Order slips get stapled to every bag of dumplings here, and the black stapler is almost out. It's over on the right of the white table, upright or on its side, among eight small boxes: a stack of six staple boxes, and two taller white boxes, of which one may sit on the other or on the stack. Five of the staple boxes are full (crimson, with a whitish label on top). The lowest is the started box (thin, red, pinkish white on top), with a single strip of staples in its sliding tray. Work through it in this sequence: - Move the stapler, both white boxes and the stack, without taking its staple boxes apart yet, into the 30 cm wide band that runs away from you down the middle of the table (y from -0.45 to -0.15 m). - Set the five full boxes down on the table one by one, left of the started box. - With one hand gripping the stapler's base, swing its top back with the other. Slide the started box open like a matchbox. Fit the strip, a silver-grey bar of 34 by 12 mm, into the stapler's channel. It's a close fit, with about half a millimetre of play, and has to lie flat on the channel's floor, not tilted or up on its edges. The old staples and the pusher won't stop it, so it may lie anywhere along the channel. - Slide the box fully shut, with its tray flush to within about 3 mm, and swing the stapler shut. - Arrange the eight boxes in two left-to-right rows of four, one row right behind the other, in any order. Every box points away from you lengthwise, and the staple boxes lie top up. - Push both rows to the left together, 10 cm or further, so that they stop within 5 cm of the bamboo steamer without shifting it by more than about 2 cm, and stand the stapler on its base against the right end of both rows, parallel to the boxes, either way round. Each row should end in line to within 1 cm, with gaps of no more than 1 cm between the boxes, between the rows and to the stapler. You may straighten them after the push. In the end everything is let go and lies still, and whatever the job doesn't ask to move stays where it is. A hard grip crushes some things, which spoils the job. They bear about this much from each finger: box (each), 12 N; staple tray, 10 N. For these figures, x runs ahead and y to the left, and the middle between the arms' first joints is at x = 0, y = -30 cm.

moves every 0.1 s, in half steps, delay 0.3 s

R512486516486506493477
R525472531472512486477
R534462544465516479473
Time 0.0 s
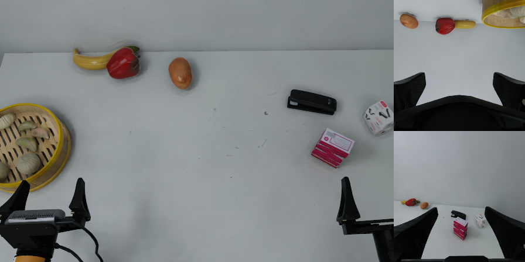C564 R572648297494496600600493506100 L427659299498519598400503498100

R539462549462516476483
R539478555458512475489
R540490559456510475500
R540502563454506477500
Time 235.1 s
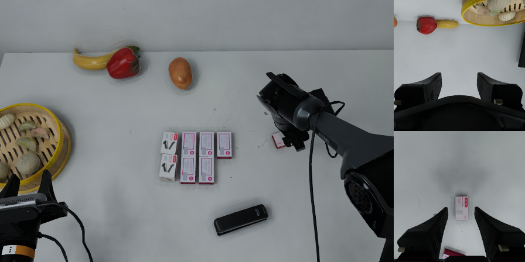C564 R551695342531594514527505404055 L418655301486524596401500486052

R500534498494500499495
R500542498491500498500
R500540498491502498500
R498536502
R497532503
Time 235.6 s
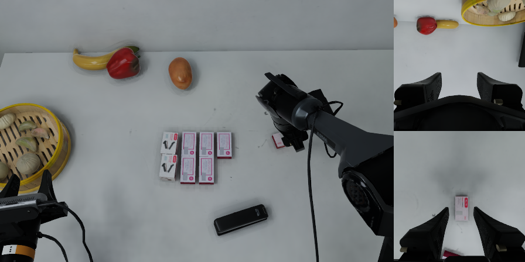C564 R551697342532594512527503404052 L418655301486524596401500486052

R496530501
R497528503
R497528503
R498528500
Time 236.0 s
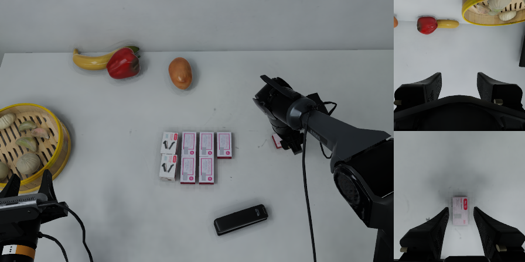C564 R551701341534594509526500404052 L418655301487524596401500486052

R500526498
R502520498
R502516498
R502514498498498500495
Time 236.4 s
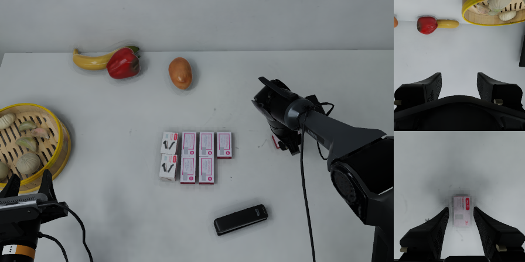C564 R551704342533594509526501403052 L418655301487524596401500486052

R502514498498498500495
R502514498498498500495
R502512498498498500495
R502508498500500500495
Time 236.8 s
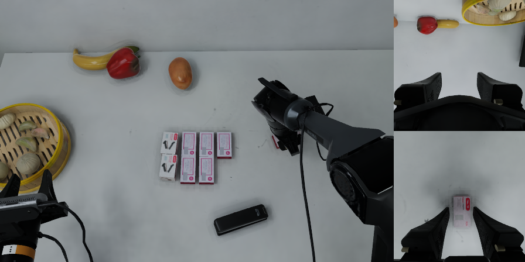C564 R551704342533594509526501403048 L418655301487524596401500486052

R500504498500500500495
R500500500500500500495
R500500500500500500495
R500500500500500500495
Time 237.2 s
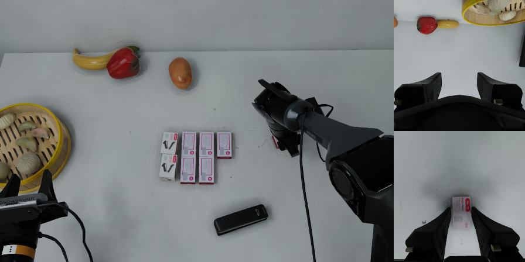C564 R551706342532594509526500404041 L418655301487524596401500486052

hold
hold
hold
hold
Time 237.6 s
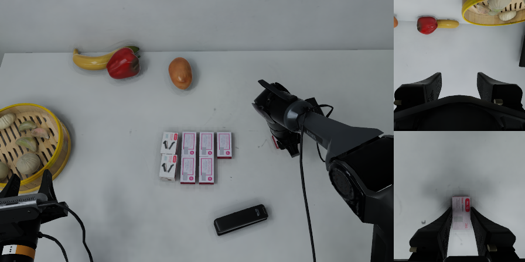C564 R551706342532594509526500404036 L418655301487524596401500486052

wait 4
R490480494500486500500
R479460490500472500500
R464462483500458500500
R448470479502452500500
R441484474502450500500
R441488474502450502500
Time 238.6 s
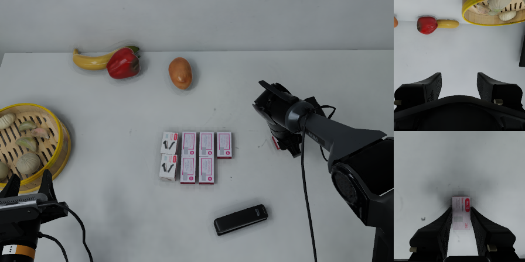C564 R550704341532594511533500406036 L418655301487524596401500486052

R440490476502450502500
R440488476502450502500
R440488476502450502500
R440488476502450502500
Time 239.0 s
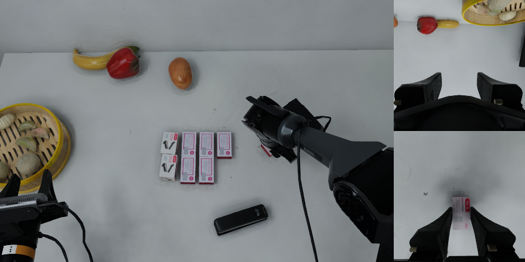C564 R542702336528594518557499418036 L418655301487524596401500486052

R440488476502450502500
R437490475502450502500
R437490475502450502500
R437488475502450502500
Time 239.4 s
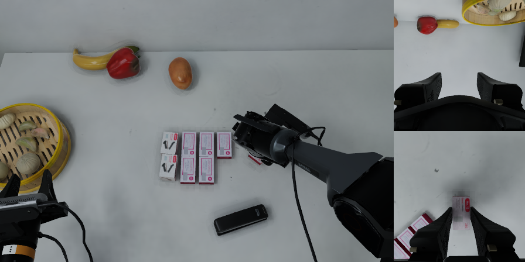C564 R533701332522594525577499436036 L418655301487524596401500486052

R439488474502450502500
R439488472502450502500
R439488472502450502500
R441488474502454502500
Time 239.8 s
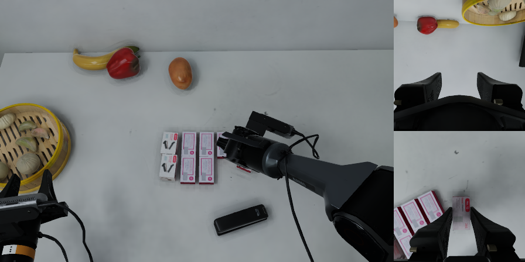C564 R524701327515594529591499458036 L418655301487524596401500486052

R455490481502466502500
R464500485502474502500
R471506488502478502500
R473510490500480502500
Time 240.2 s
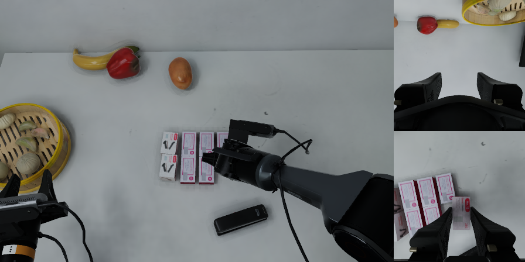C564 R515700323507594532598499482036 L418655301487524596401500486052

R477512491500482502500
R483514496500488502500
R488516501500494502500
R491516504
